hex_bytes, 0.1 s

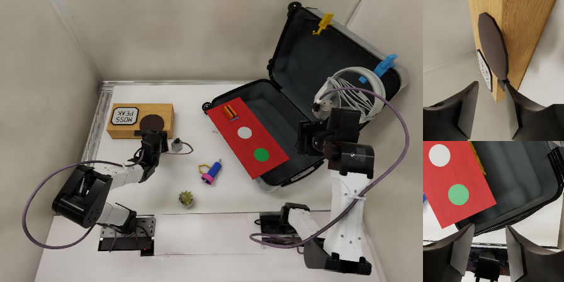R 313 643 379, -4 71 70, 100 0 5, 45. L -256 837 535, -7 42 90, 3 91 -42, 37. Camera 950, 1 86 52, 100 -2 0

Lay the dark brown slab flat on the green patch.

80080080080080080079A7FB8238228008008008FE
